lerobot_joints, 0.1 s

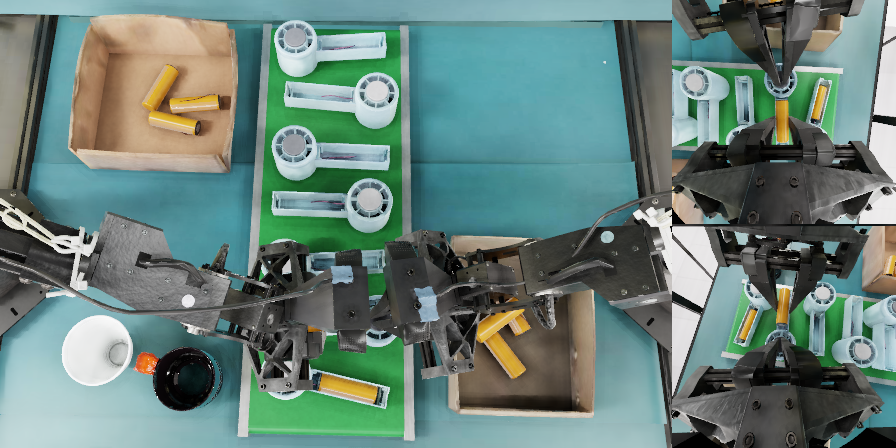R joints 9 -3 43 7 9 -7, -73 -64 97, -12 65 -75, 98 17 -1, 0. L joints -13 11 18 9 37 -22, -79 12 94, 1 -42 -91, -100 -6 1, 20. Camera -156 -17 781, 27 1 -96, 2 -100 -1
{"right_j1.pos": 9.4, "right_j2.pos": -3.3, "right_j3.pos": 42.7, "right_j4.pos": 7.2, "right_j5.pos": 9.1, "right_j6.pos": -7.0, "right_grip.pos": 0, "left_j1.pos": -13.0, "left_j2.pos": 10.8, "left_j3.pos": 18.0, "left_j4.pos": 9.4, "left_j5.pos": 37.0, "left_j6.pos": -22.4, "left_grip.pos": 31}

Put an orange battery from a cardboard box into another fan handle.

{"right_j1.pos": 9.6, "right_j2.pos": -2.8, "right_j3.pos": 43.2, "right_j4.pos": 4.8, "right_j5.pos": 9.6, "right_j6.pos": -4.6, "right_grip.pos": 0, "left_j1.pos": -13.0, "left_j2.pos": 11.4, "left_j3.pos": 19.4, "left_j4.pos": 9.6, "left_j5.pos": 35.7, "left_j6.pos": -22.3, "left_grip.pos": 0}
